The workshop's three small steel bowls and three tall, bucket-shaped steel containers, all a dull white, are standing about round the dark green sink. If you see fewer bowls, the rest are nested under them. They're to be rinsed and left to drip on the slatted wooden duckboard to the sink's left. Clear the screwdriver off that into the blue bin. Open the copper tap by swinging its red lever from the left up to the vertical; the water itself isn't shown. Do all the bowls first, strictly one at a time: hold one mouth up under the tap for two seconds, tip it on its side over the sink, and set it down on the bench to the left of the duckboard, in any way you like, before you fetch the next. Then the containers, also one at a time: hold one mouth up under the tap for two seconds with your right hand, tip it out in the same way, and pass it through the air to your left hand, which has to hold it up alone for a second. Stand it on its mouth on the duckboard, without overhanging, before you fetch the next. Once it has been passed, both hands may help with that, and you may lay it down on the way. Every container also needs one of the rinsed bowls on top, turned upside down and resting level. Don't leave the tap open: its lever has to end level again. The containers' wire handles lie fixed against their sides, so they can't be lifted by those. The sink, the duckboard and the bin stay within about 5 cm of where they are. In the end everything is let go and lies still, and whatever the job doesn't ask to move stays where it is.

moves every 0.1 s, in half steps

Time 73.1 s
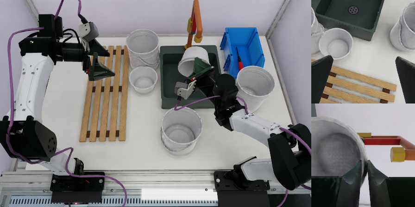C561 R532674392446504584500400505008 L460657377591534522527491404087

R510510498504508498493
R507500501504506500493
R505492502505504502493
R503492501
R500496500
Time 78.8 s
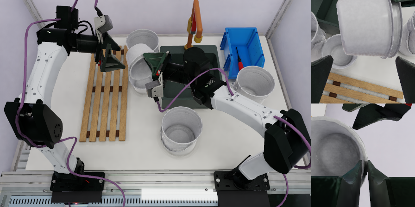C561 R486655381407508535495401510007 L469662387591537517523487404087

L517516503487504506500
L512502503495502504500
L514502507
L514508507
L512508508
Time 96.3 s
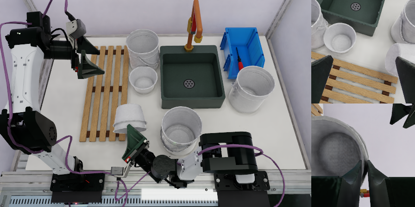C561 R470688332427490568500401486007 L452655378592534522527491404087

R523582527501518469494
R523582527503518468494
R525574526501518469494
R525568526501518469494
R526564528501518469494
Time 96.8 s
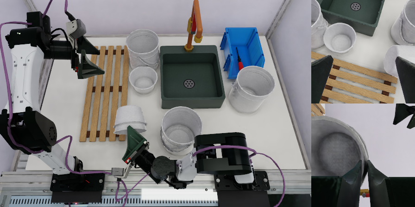C561 R470691332427490568500401486007 L452655378591534522527490404087

R526562528501518469494
R526562528501518469494
R526562528501518469494
R522560525502518471494
R516552521501514473494
R511536515502510479494
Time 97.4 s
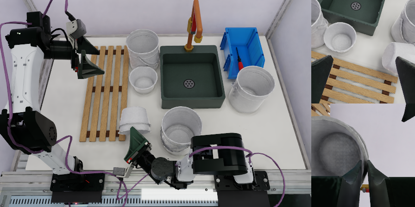C561 R472697333431496572491401486007 L452655378591534522527491404087

R507518510500506487494
R503508507501502493494
R499504503
hold
R497498497
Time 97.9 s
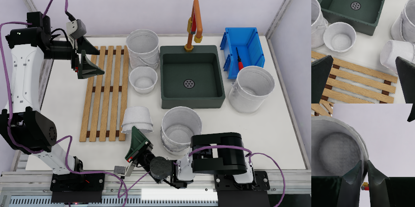C561 R473699335432500574485402486007 L452655378591534522527490404087

R497498497
R497498497
R497498499
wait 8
R501508502496500500494
R501516506489500501494
R499522512485500500494
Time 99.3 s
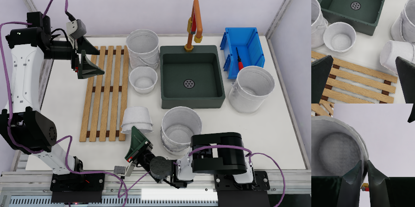C561 R473700335432500573485402487007 L452655378591534522527490404087

R499528516478502499494
R498520521471502500494
R497510523465502501494
R495490527460502505494
R491480528459502508494
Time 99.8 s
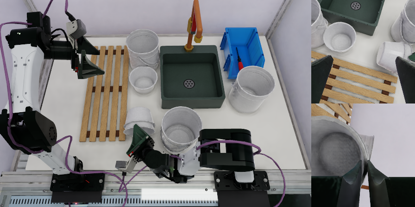C561 R474704339433515573482402503007 L452655378591534522527490404087

R487482530458504509494
R486490531457504507494
R487494530456504505494
R490492531456504505494
R493484532456506505494
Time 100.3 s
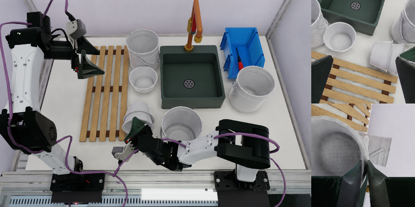C561 R473704347434530569484405526007 L452655378591534522527490404087

R495482531455506508494
R496482530454506506494
R499484527454506506494
R501484526454506506494
R503482525454506506494
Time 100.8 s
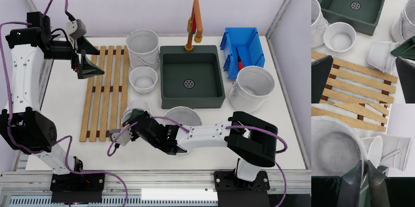C561 R473703355436545563487414549007 L452655378591534522527490404087

R505480524455508508494
R506478523457508507494
R507482521455508508494
R509486520454506506494
R509492520454508506494
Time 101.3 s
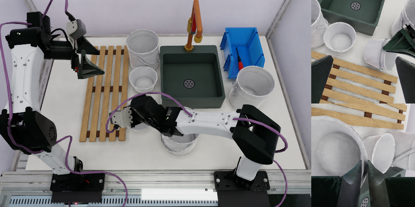C561 R474701362437556554493427568007 L452655378591534522527490404087

R507498521453508504494
R506506517453508504494
R506516517453506502494
R509522514452506500494
R510522511450506501494
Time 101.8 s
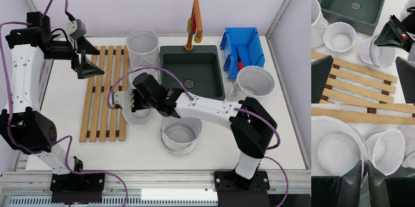C561 R476700369438564545498441581007 L452655378591534522527490404087

R509522509450506501494
R510522507450506501494
R511526506448506502494
R511528504448506502494
R512530501446506503494
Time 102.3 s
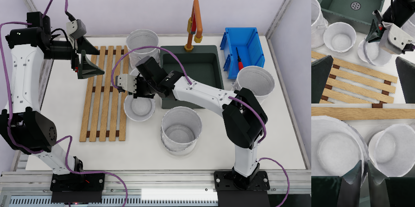C561 R478703378437571532505463593007 L452655378591534522527490404087

R512530497446506503494
R513530494446506503494
R514532491445506501494
R514534491445506501494
R515536489445506501494
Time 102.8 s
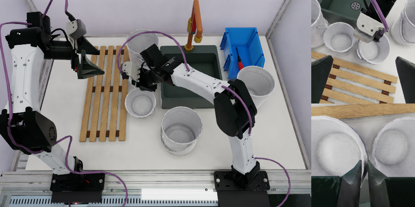C561 R479708384436574518510485598007 L452655378591534522527490404087

R515532484449506499494
R515530480453504499494
R512516473462504498494
R509506467470502496494
R508486465476500496494
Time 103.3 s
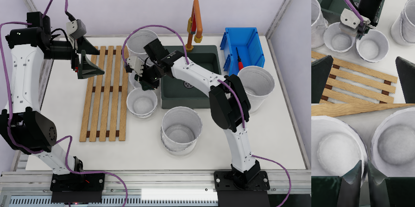C561 R481711386435575508513500599007 L452655378591534522527490404087

R505468469479500497494
R500444471481500498494
R501428473483500497494
R503418472483500497494
R506414466480500496494
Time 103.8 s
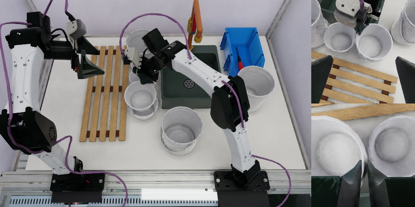C561 R480698387434574509513499599007 L452655378591534522527490404087

R509446463480500494494
R512480459477500493494
R514510458476500491494
R511516462477500493494
R507510468480500496494
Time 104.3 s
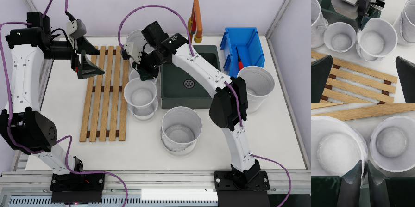C561 R481693386435576507512501599007 L452655378591534522527490404087

R504506472483500497494
R503504474486500498494
R502500481488500499494
R499496489494500501494
R497494495
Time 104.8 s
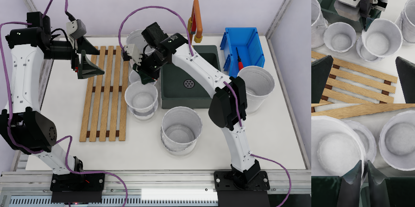C561 R482694382436577502513508599007 L452655378591534522527490404087

R497496499
hold
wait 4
R533466509503516503494
R565434516505532506494
R596408517508544507494
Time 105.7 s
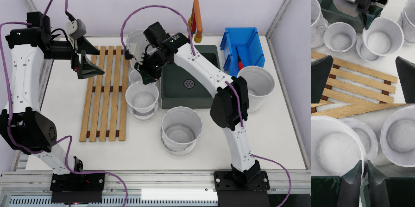C561 R485693382436577503519511598007 L452655378591534522527490404087

R620382522516554510494
R615384520520552510494
R601408513518546509494
R590438509512542508494
R561474509505530502494
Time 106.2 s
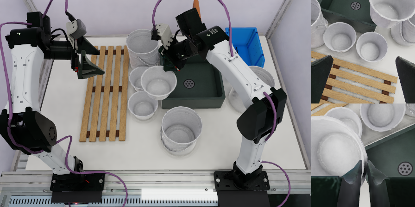C561 R505674384434571526544507590007 L452655378591534522527490404087

R565484507505530502494
R574480508506532504494
R594472503507536506494
R578466506511530506494
R577466509511530506494
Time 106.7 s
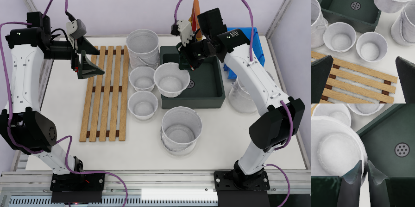C561 R518670384438569537558510581007 L452655378591534522527490404087

R576480507508530507494
R589492507503532507494
R574496508503526505494
R572496513503526505494
R567502515501526506494
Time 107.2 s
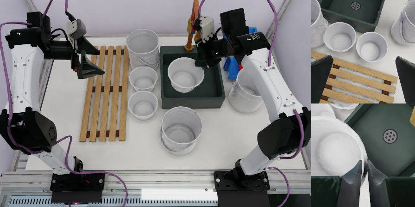C561 R533669386443568547571512569007 L452655378591534522527490404087

R577512515499528507494
R582524530498532505494
R577530542498532501494
R562534548500530500494
R548548561497528495494
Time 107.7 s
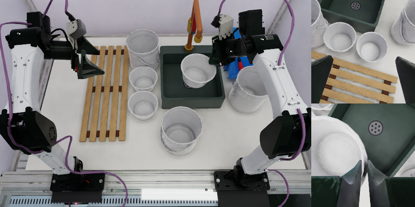C561 R546672391450568554582517555007 L452655378591534522527490404087

R538566573495526489494
R535576576496526486494
R531554563500522487494
R525532559508520488494
R519520555509516487494
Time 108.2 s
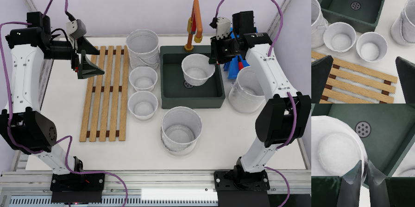C561 R549684400458573554587516546007 L452655378591534522527490404087

R514520555509514487494
R514520553508514488494
R511514548508512490494
R508504541511510490494
R504498538511508490494
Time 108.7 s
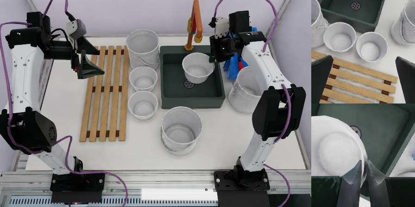C561 R551689405464576555590513541007 L452655378591534522527490404087

R503498536511506490494
R501500535511506490494
R501504535509506491494
R502502528509506491494
R501496526510506493494
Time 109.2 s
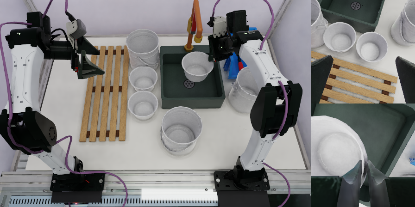C561 R551691408466576555591511540007 L452655378591534522527490404087

R503492521510506493494
R502490519511504495494
R501490517509504496494
R501490517509504496494
R500492515508504494494
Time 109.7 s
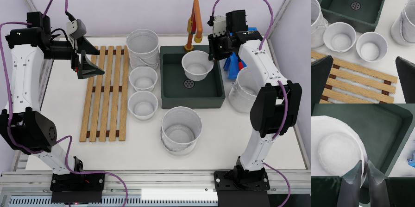C561 R552691409468576557592510539007 L452655378591534522527490404087

R501494511507502497494
R501494506
R503496503
hold
hold
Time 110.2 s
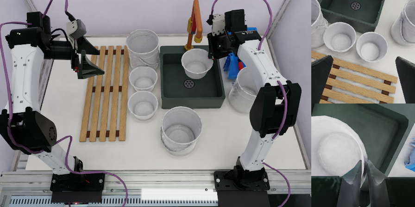C561 R551690411470574560592507538007 L452655378591534522527490404087

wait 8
L503500501
R498502496 L503502501
R498502496 L504502500
L503502503
L503500503
L505498502
L505498502
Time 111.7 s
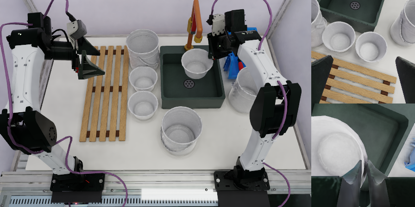C561 R551690411470574560592507538007 L452656378591534522527489404087

L507498501
L506498504
L506498504
L504498505
L503500503
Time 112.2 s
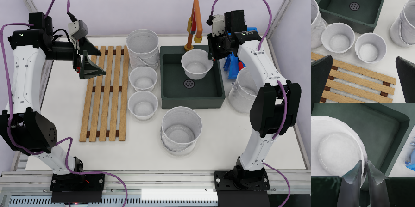C561 R551690411469575559592507538007 L453656378592534522527489404087

L505500502
L505500502
L506498504
L504498505
L504500505
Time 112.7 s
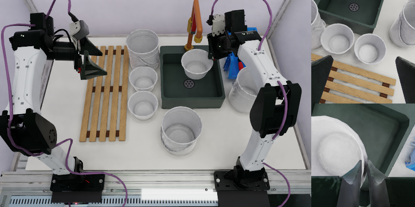C561 R551690411469574559592507538007 L454656378592533522527489404087

R502498499 L504502505
R504496498 L504502505
R511482490509496496494 L504500505
R518470483516494492494 L504500505
R529450471529488487494 L504500505
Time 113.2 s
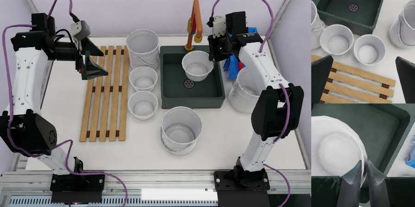C561 R552690408469574559592506540007 L455656378592533521526489404087

R537430474541484483494 L503502505
R535428480548482480494 L503502505
R526432486551478477494 L503502505
R513448494549478473494 L503502505
R504460500547476469494 L504500505504498505500
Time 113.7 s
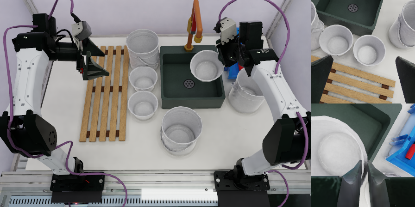C561 R557677399469560574586484549007 L456657377592533521526488404087

R498468505546478466494 L504500505
R495470509547478463494 L504502505
R485472511549478462494 L503502505
R483472515549480462494 L502502508
R483474516550482461494 L503502507
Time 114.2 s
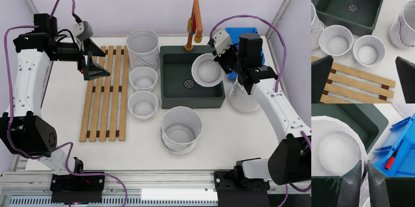C561 R556675396467549581573459554007 L457657377592534521526489404087

R484472518550484461494 L503502507
R485472520551486459494 L503502505
R483470521551488459494 L503500505
R483470521552488460494 L503500505
R482470519552490460494 L505502506
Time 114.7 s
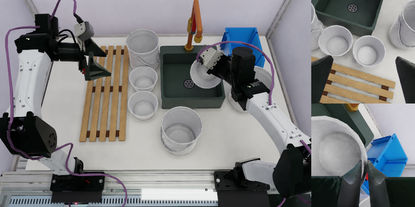C561 R551676394465536587552431550007 L457657377592534521526489404087

R484470518554490460494 L503502507
R483466516555492461494 L503502507
R481464516557490461494 L503500507
R479462512558492462494 L503500507
R476460509558490462494 L503500505
